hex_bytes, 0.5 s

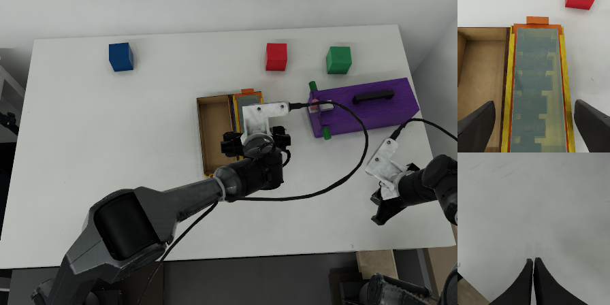R 316 800 209, -14 98 12, 64 0 77, 0. L 50 782 352, -5 77 63, 100 -1 9, 77. Camera 853, 0 93 37, 100 0 0

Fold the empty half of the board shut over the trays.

91E79D67D7F1803858FFF8797487B9798651AFE2D1
